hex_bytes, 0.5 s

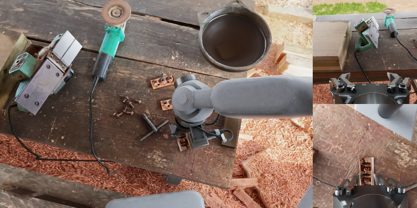R 83 873 238, 0 100 0, -96 0 -28, 35. L -474 731 113, 20 59 78, 97 2 -26, 88. Camera 885, 0 93 37, 100 0 0

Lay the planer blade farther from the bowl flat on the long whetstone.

8066555288017FA91CC4B800800800800800800000
